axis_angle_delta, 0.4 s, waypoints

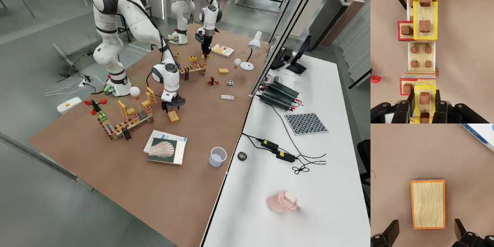R 498 -563 60, 0 0 -100, -62 -79 0, 85. L 468 70 171, 0 0 -100, -78 63 0, 32. Camera 865 -1173 860, -23 55 -80, 89 46 6

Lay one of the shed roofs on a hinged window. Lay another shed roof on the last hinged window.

right position: 0.0 0.0 0.0; rotation: 0.55 -0.79 0.28 0.3; gripper: 8.5
left rotation: 0.41 0.91 -0.03 0.6; gripper: 4.5
